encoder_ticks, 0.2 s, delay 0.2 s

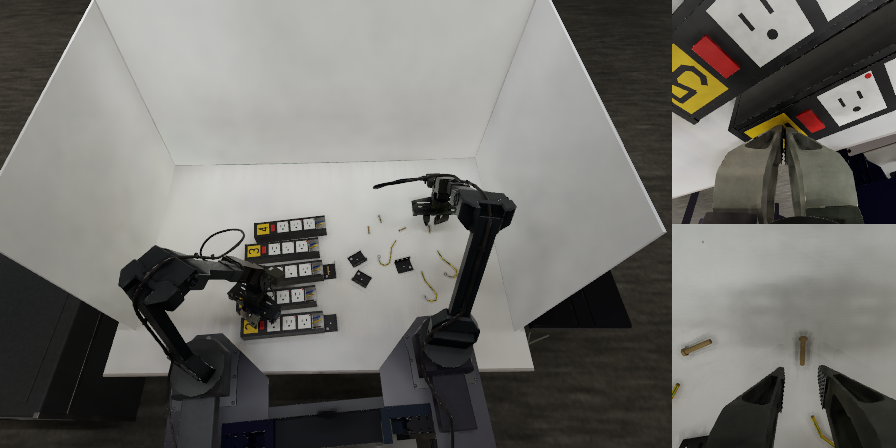R joints -13 30 16 -2 44 -7, 396 -377 48, -2 0 -100, -8 -100 0, 21. L joints -36 11 55 0 44 -2, 129 192 57, -29 21 -93, -59 -81 0, 0. Camera -155 -35 1071, 49 -3 -87, -10 -99 -2
1897,2389,2227,2031,2550,1968,21,1635,2174,2674,2047,2553,2030,0

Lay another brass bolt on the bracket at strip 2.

1888,2427,2228,2034,2509,1952,22,1636,2180,2679,2046,2551,2031,0
